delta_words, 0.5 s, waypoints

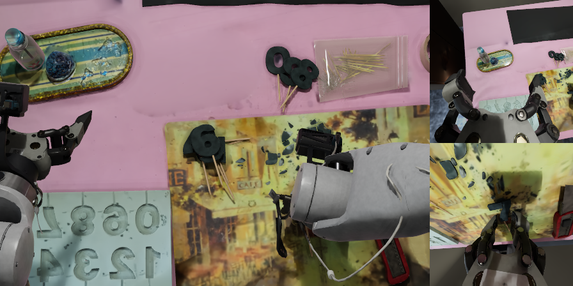R 153 1146 92, 0 100 0, 98 0 -19, 29. L -236 928 221, 9 57 82, 100 -1 -10, 121. Camera 1163, 0 98 18, 100 0 0

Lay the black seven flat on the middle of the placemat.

R left 1 up 49 near 7 tipaway 0 open 1
